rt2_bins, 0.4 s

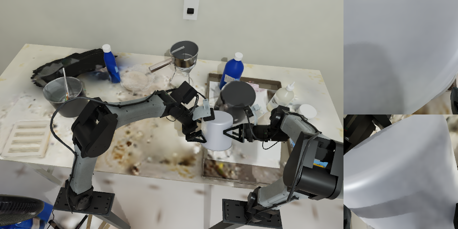R 265 -223 185, 21 89 -40, 51 -45 -73, 97. L 276 -119 162, -9 -70 -70, -99 -4 17, 98. Camera -146 -8 888, 56 2 -83, 6 -100 2

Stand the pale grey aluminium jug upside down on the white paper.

0 135 89 108 129 79 113 0 135 86 112 127 79 117 0
